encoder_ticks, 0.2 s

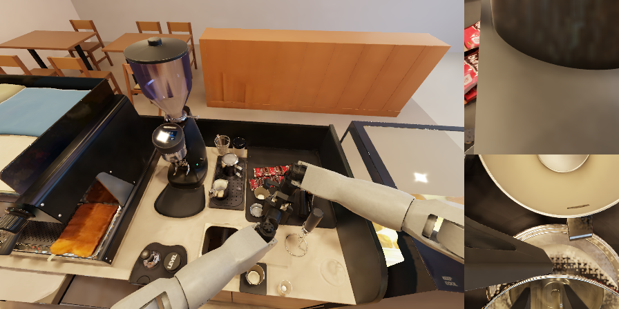R joints -51 -39 82 76 -15 -46 48, 575 -156 34, -2 15 -99, 95 -29 -7, 20. L joints 19 15 -63 -79 33 6 -24, 560 -149 53, 80 -46 -38, -50 -87 -1, 72. Torso joints -41. Base. Camera 157 62 822, 67 0 -75, 0 -100 0
1468,1605,2984,2918,1882,1522,2592,20,2263,2223,1329,1153,2427,2113,1772,72,-41,0,0,2048

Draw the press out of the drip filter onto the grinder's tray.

1464,1605,2985,2917,1882,1523,2586,0,2263,2223,1330,1153,2427,2114,1772,64,-41,0,0,2048
